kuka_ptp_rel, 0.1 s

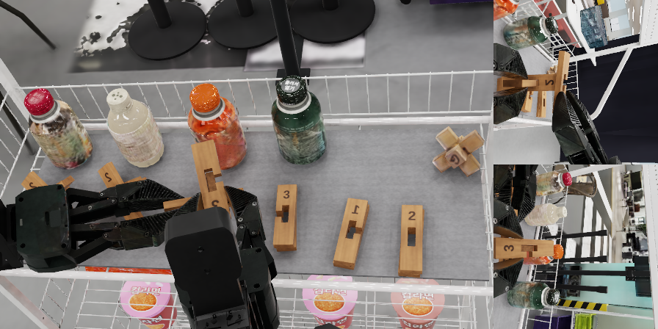R joints -15 -35 53 -121 -48 21 -44, 499 -8 177, 90 32 -31, 32 -94 -4, 24. L joints -33 43 -62 -76 39 -20 -36, 513 49 139, 33 -92 -20, -94 -31 -15, 8. Camera 151 -202 733, 56 24 -79, 14 -97 -19

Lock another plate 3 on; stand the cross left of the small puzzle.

R: PTP_REL {A1 0.24, A2 -0.62, A3 -1.99, A4 0.09, A5 -4.84, A6 0.04, A7 2.06}
R: GRIP(0.0)
L: PTP_REL {A1 0.00, A2 0.00, A3 0.00, A4 -0.05, A5 0.00, A6 -0.01, A7 -0.04}
L: GRIP(0.0)
